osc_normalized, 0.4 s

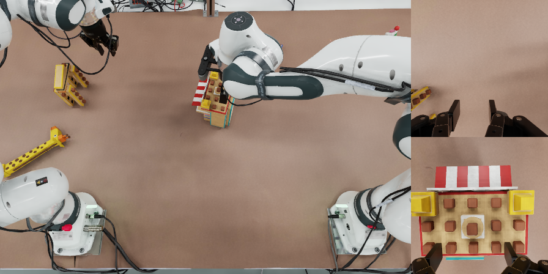R 407 -46 189, 1 2 -100, 97 -26 0, 85. L 582 418 203, -1 0 -100, -19 -98 0, 44. Camera -89 23 1038, 35 1 -94, 0 -100 -1

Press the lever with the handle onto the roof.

[0.038, -0.032, 0.186, 0.003, -0.007, -0.040, -0.89, 0.000, 0.000, 0.000, 0.000, 0.000, 0.000, 0.04]
